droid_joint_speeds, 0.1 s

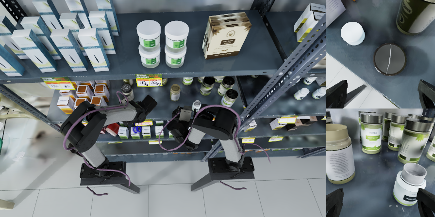R joints 61 119 30 56 74 28, 293 -117 57, 95 -27 -15, -26 -96 7, 82. L joints -43 97 49 -33 -38 -74, 287 185 52, 52 37 -77, 57 -82 0, 82. Camera -158 25 905, 48 -2 -88, -4 -100 0

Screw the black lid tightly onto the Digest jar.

[-0.08, 0.41, 0.36, 0.29, -0.31, -0.27, 0.09, 0.00, -0.02, -0.03, 0.03, 0.01, 0.04, 0.08]
